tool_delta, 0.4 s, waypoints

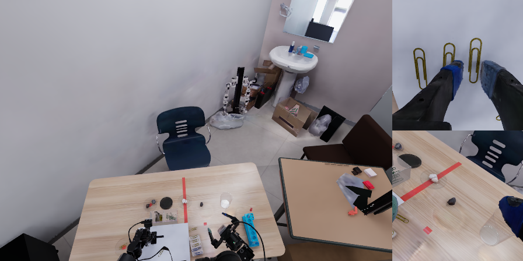R 68 1056 328, -58 24 78, 72 -29 63, 94. L -293 1265 295, 1 99 13, 100 -2 8, 17. Camera 1281, -2 74 67, 100 3 0

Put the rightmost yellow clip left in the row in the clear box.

L500502504500499500486
